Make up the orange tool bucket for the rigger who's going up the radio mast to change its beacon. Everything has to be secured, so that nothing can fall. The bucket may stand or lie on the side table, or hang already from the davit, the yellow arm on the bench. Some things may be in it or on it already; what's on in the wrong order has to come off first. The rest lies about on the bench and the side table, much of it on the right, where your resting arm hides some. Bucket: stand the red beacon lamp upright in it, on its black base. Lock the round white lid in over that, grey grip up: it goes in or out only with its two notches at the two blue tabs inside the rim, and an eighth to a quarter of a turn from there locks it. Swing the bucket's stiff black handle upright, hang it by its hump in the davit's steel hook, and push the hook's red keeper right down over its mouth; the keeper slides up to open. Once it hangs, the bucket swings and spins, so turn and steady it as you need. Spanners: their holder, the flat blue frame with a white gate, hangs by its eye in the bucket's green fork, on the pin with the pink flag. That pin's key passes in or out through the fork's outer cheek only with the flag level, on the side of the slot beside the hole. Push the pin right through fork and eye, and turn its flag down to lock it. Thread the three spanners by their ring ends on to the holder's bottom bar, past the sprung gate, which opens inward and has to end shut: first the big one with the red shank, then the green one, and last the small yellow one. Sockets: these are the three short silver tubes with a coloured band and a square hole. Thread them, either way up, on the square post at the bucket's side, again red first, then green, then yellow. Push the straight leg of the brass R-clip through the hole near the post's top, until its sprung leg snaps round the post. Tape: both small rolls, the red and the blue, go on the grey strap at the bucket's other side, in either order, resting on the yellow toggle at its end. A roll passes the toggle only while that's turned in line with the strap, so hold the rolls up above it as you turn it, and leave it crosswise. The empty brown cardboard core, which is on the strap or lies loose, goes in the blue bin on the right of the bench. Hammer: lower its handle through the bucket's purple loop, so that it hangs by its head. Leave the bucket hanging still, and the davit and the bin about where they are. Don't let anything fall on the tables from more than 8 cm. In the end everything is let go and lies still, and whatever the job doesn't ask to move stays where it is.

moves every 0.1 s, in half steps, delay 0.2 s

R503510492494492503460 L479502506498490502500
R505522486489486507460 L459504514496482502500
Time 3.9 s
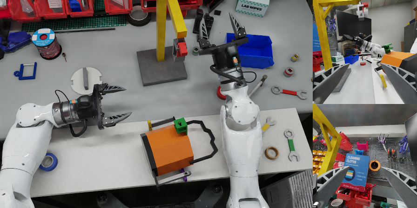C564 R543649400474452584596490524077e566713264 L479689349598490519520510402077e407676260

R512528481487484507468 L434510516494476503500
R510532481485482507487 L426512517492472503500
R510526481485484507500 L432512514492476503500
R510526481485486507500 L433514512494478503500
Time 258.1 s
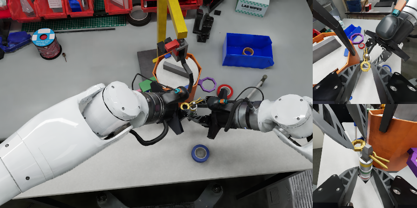C564 R524685338428560533535490593028e631642256 L520671335555573541545515412026e422597253

hold
hold
hold
hold
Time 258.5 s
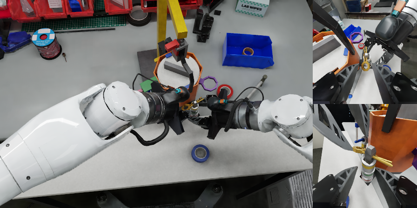C564 R524685338428560533535491593037e631642255 L520671335555573541545515412030e422597253

R517486491 L489488493
R535470485 L479476486
R553462495498506502500 L475454484500494498500
R562462504496512504500 L476442482500486496500
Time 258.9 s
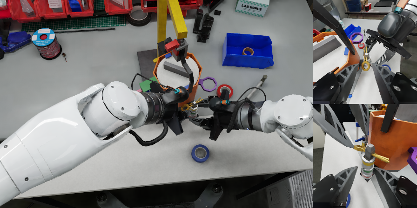C564 R527683336428561532534491593037e632643252 L518669334555573541545515412030e421597251

R543476508498510504500 L485456489502490496500
R529500531493518505500 L498462498503484492500
R530520549487530509500 L500464502501472490500
R537530554483534509500 L504460500501468492500
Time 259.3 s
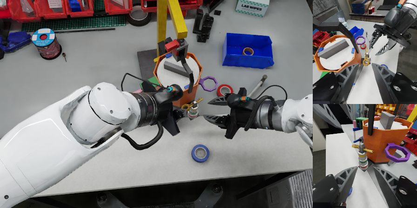C564 R536678338429560536543496590037e634646247 L515661332553571546555513417030e419596244

R536532547483532509500 L506460501501470492500
R538532548485534511500 L510462501503470492500
R540532544483534511500 L508464501503470492500
R545532540483534509500 L508466499501470494500
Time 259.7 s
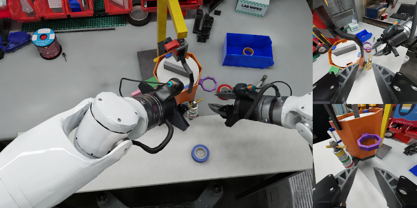C564 R543683348434559547564510577037e634646247 L516653333546567558574507434030e422592238

R545530540485534509500 L508464501501470492500
R545528536483532509500 L515476515503472494500e540476498
R549528533483534507500 L518490528501474494500e543480518
R551526531485534507500 L513506515498486498500
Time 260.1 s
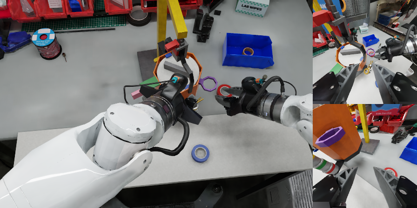C564 R551688356442561555579524557037e634646247 L518646335535564568588502452030e428587234

R552524527485532509500 L504508504
R556522525483534509500
R558522525483534507500 Le487510515
R556522523483534507500 Le482512518
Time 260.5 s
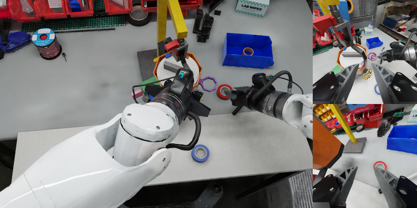C564 R562693362452564560588535532037e634646248 L519647337532564570591501458030e432585237

R554520521483534507500
R555520519485534507500
R554518521485534507500
R555518517483534507500
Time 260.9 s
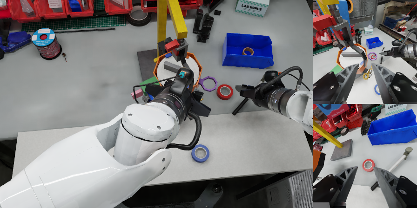C564 R573697366464569563590542505037e633646249 L520647337532564570591501458030e431586239

R555516517483534507500 Le485512515
R555514517483534507500 Le482514518
R553514515484532505500
R533508509492518501500
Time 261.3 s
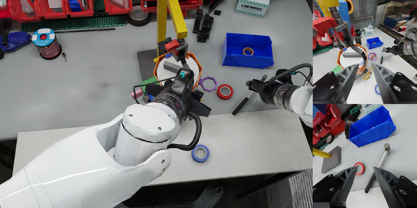C564 R583700369475576561585547477037e633645251 L520646337532564570591501458030e430587240

R527506508492516501500e497506512
R532508507488522505500
R531508509490520505500 Le489510513
R522506506494512501500 Le486512517
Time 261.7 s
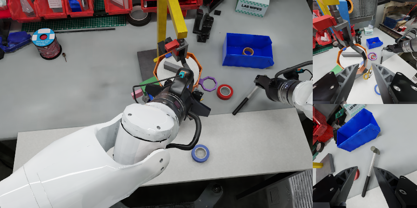C564 R590702371482580557580546461037e632644254 L520647337532564570591501458030e428588241

R518504504496510502500
R518504504496512502500
R520504504494512501500
R516504503494510501500
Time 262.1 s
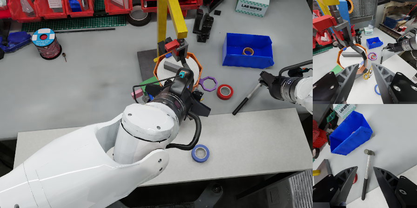C564 R594703371486582555575545451037e631644256 L520647337532564570591501458030e427590243

R518502504496512502500 Le491510513
R518502504494512501500 Le489512515
R512500503496508502500
R506498505
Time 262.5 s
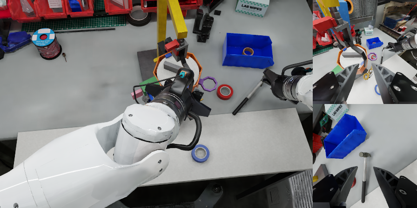C564 R597704372489584552570544444037e631644258 L520646337532564570591501458030e426590244

R504498500
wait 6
R497512508 L503506506500500500491
R495524516498498500500 L507512515500500500491
R490542519494498499500 L512522521500500500495
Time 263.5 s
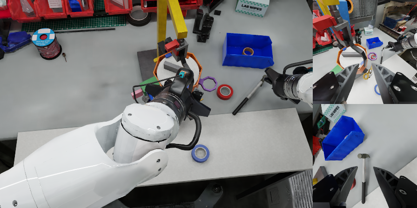C564 R597704373489584553569545443037e630643259 L520647337532564570591501458026e426591246

R492546521494498499500 L514526523
R495534514 L511522515e501512532
R497530512496500500500 L511518515e499516534
R497528514 L510520519
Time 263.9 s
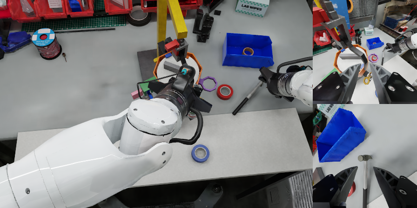C564 R595710377488585551570544443037e628643264 L522650341531564570591502458021e428591250

R495528512496498500500 L508520519
R497520506 L507514509
R498514504e497514506 L507512507
R500512502e500516504 L507510511e498512520
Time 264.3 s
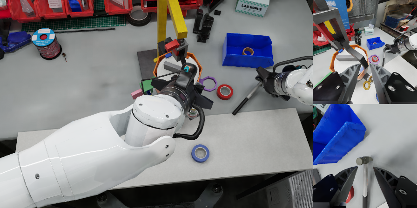C564 R594715379488586549570542443037e626644267 L523653345532564570591501458021e429594255

R498512502 L507512511e498514524
R498510502 L505514510
R498510504 L505512510
R498508504 L507508509
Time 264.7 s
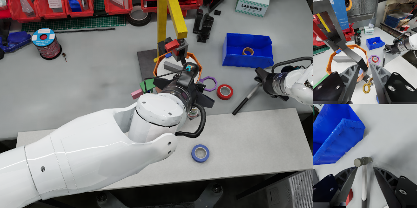C564 R594716380488586549570542443037e626645268 L524655347532564570591501458021e429595258

R500506502 L506506503
R498504500 L502504500e495506506
Le495506506
hold
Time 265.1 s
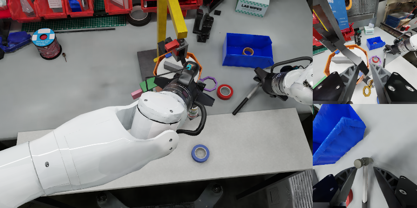C564 R594717380488586549570543443037e626646269 L525656348532564570591501458021e429595259

R500504500
R500504500
hold
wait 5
R498500500500500500462
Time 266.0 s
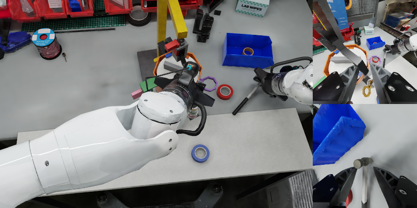C564 R594717380488586549570542443037e626646269 L525656348532564570591501458021e429596260

R498500500500500500462
R500500500500500500478
R500500500500500500492
R500500498500500500492
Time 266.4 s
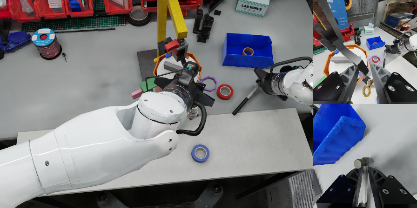C564 R594717380488586549570542443009e626645269 L525656348532564570591501458021e429596260

R500500498500500500492
R500478500
R500456500
R488426505510494499492
R477412508520488496492
R465418507526482496492
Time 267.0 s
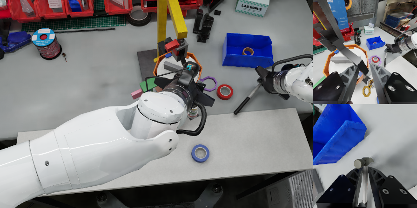C564 R593708380488585551573543446009e627644266 L525656348532564570591501458021e429596260

R457426504528478497492
R456430500529478495492
R452428498529478495492
R450426496529478495492
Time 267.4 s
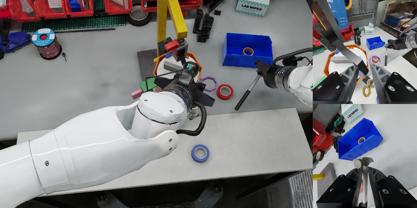C564 R586694381483574565581548467009e630644261 L525656348532564570591501458021e429596260

R452426496531478495492
R452426494530478497492
R453426492528478497492
R453424490531478495492
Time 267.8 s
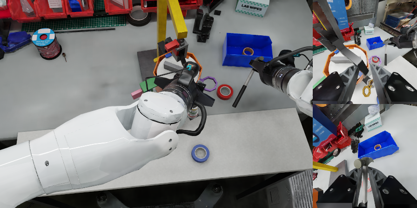C564 R577682380475562575586549488009e631645255 L525656348532564570591501458021e429596260

R453424488531480495492
R453426486529480495492
R453424488531480495492
R453424486531480495492
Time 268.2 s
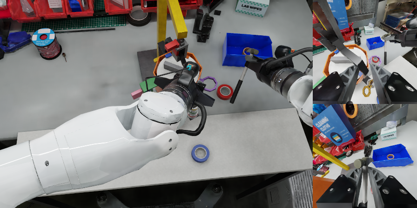C564 R567666378464544582588544515009e633646250 L525656348532564570591501458021e429596260

R453424482531480495492
R456422480531480495492
R458424478531480495492
R462426471533482495492
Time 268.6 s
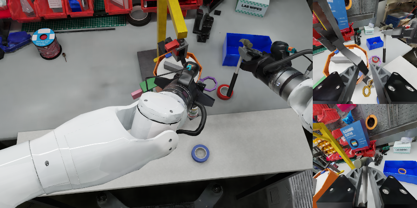C564 R558653375455530584587536534009e634646248 L525656348532564570591501458021e429596260

R467428465533482495492
R472430455530482497492
R476430450532482497492
R477434444532484499492
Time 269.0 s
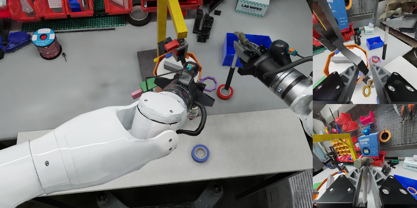C564 R551639368444514582582523552009e634647243 L525656348532564570591501458021e429596260

R475436440532484501492
R473448441528484501492
R476464450522488502492e501494470
R480472458518492504492e500492476
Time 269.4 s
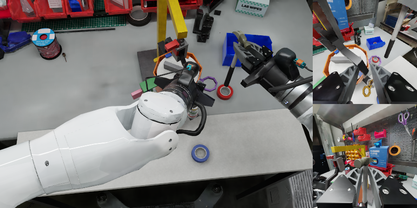C564 R546627357434496575575509566009e635649236 L525656348532564570591501458021e429596260

R483486468512494501492
R479492486508494501492
R478494500506496501492
R478498504
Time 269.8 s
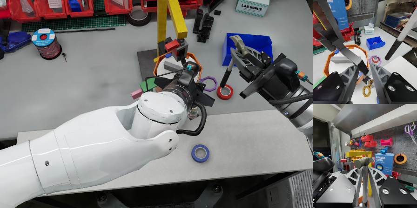C564 R542623351431488571571503570009e635648234 L525656348532564570591501458021e429596260

R486496505504500500492
R486494503
R486496505502498502492
R484496503
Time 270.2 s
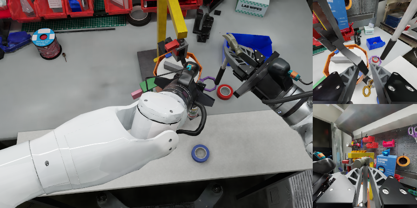C564 R538623352430487570571502571009e635648237 L525656348532564570591501458021e429596260

R488498503504498500492
R494496501
hold
hold
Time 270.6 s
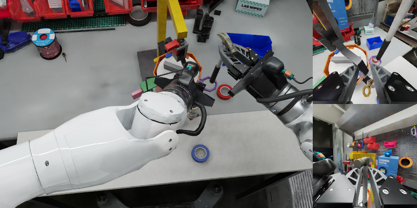C564 R536623352429485569570501572009e635648239 L525656348532564570591501458021e429596260

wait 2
R496504502
R492512503502496500492
R494528503
R500540504
